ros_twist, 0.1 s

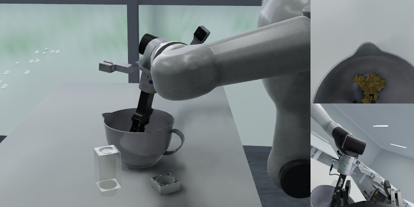R 348 -264 289, 29 90 32, 71 -43 56, 68. L 414 -93 106, 22 -12 -97, -35 -94 4, 29. Camera 288 1036 568, 7 -95 -32, -100 -7 0

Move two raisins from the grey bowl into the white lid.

right_twist: {linear: {x: 0.000, y: 0.000, z: 0.000}, angular: {x: 0.00, y: 0.00, z: 0.00}}
right_gripper: {position: 0.069}
left_twist: {linear: {x: 0.017, y: -0.005, z: -0.039}, angular: {x: -0.01, y: -0.01, z: 0.68}}
left_gripper: {position: 0.028}
